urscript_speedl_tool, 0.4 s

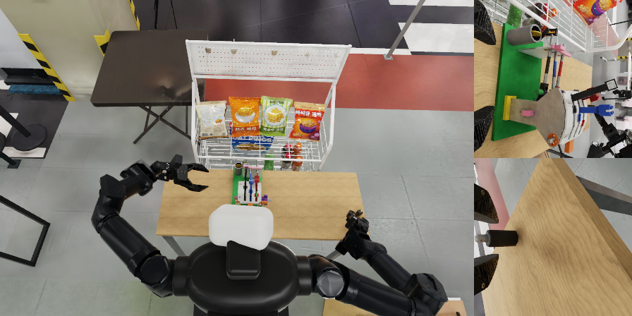R 591 1303 443, 43 71 56, -79 0 61, 40. L -122 1209 587, 88 47 5, 5 0 -100, 80. Camera 1347, 1 86 50, 100 -1 0

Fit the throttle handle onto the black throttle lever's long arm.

speedl(in_tool([-0.004, 0.001, 0.047, 0.02, -0.01, 0.04]), a=5) # right
rq_move(145) # right
speedl(in_tool([0.000, 0.000, 0.000, 0.00, 0.00, 0.00]), a=5) # left
rq_move(37) # left
